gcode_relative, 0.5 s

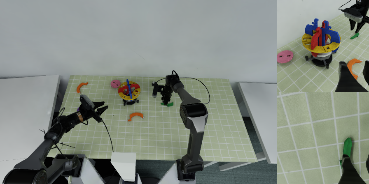R 406 -208 59, 2 2 -100, 98 -18 2, 25. L 265 146 212, 65 -68 -35, -73 -69 -1, 26. Camera -128 -32 944, 55 0 -83, 3 -100 2

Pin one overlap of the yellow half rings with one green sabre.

T1 G91 G1 X0.2 Y-0.6 Z0.1 A-0.1 B-0.1 C0.2 S24.9
T2 G91 G1 X0.0 Y0.0 Z0.0 A0.0 B0.0 C0.0 S25.2
